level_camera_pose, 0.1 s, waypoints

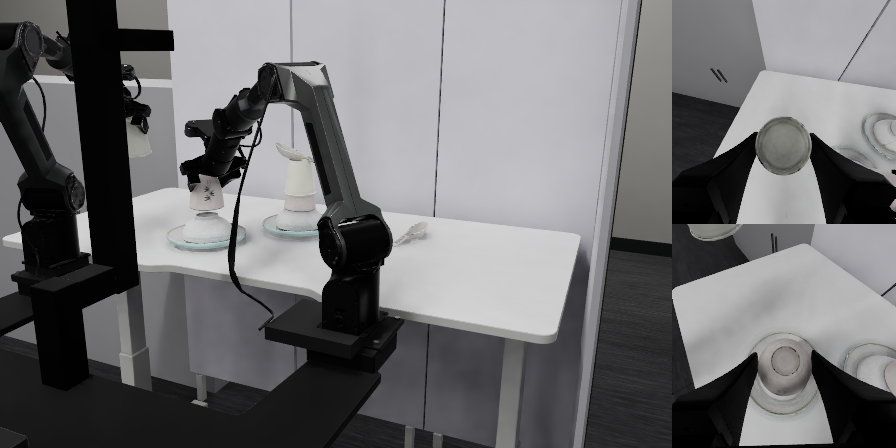R -284 290 1366, -41 67 62, 84 0 55, 64. L -470 180 1466, 13 64 75, 98 3 -20, 58. Camera 426, 0 27 96, 100 -1 0
R429573591459567562584500555064 L383545616513564575598503480058

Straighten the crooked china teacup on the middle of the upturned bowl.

R429575592459567562584500555046 L383545616513565575598503480056
